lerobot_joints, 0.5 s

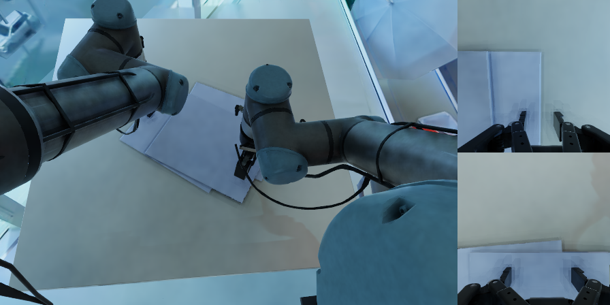R joints 92 -81 133 -142 -90 -55, 405 -135 18, 0 0 -100, -84 55 -1, 88. L joints 63 -63 104 -131 -90 10, 584 132 23, 0 1 -100, 61 79 1, 43. Camera 69 -4 753, 44 -10 -89, -11 -99 5
{"right_j1.pos": 91.9, "right_j2.pos": -81.0, "right_j3.pos": 132.8, "right_j4.pos": -142.0, "right_j5.pos": -90.3, "right_j6.pos": -54.6, "right_grip.pos": 100, "left_j1.pos": 62.8, "left_j2.pos": -62.7, "left_j3.pos": 104.2, "left_j4.pos": -131.5, "left_j5.pos": -90.0, "left_j6.pos": 10.5, "left_grip.pos": 49}

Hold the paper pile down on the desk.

{"right_j1.pos": 91.8, "right_j2.pos": -80.2, "right_j3.pos": 133.4, "right_j4.pos": -143.3, "right_j5.pos": -90.3, "right_j6.pos": -54.8, "right_grip.pos": 100, "left_j1.pos": 62.5, "left_j2.pos": -62.1, "left_j3.pos": 104.1, "left_j4.pos": -132.2, "left_j5.pos": -90.0, "left_j6.pos": 10.2, "left_grip.pos": 50}
